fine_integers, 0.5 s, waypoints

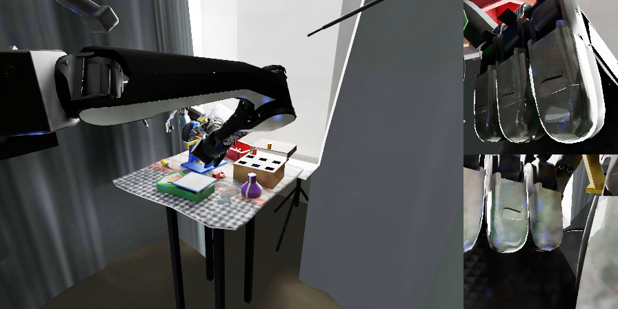R 469 38 168, 4 99 13, -87 10 -48, 10, tips 52 91 63, 57 58 69, 21 78 1, 33 77 -15, 45 76 -30. L 543 152 89, -26 -79 -56, 96 -17 -21, 12, tips 29 -98 67, 31 -62 74, 12 -85 1, 27 -83 -11, 43 -81 -24. Camera -200 -564 416, 75 55 -37, 59 -81 0
46852,3754,16835,-12696,7911,8352,1022,5230,9082,6328,5728,5779,6927,2142,7843,130,3315,7662,-1458,4549,7604,-3026,54255,15158,8921,17775,16642,-11403,1229,2853,-9841,6706,3072,-6166,7378,1173,-8480,117,2746,-8310,-1129,4336,-8126,-2376

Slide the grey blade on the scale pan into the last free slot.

46991,4933,16794,-12672,7876,8430,0,5231,9092,6330,5730,5770,6931,2144,7843,131,3306,7660,-1464,4548,7604,-3027,54255,15158,8915,17788,16589,-11435,0,2839,-9883,6725,3067,-6237,7351,1171,-8480,114,2745,-8310,-1129,4331,-8125,-2381
